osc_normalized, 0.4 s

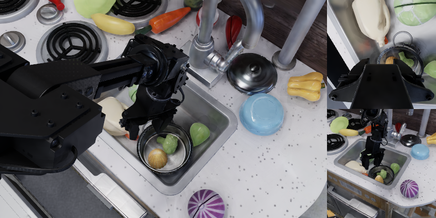R 288 68 15, -32 6 -95, 88 -36 -32, 39. Camera 138 -114 550, 33 31 -89, 68 -73 0

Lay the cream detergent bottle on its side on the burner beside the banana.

[0.007, 0.064, -0.018, 0.105, 0.095, 0.426, -0.51]
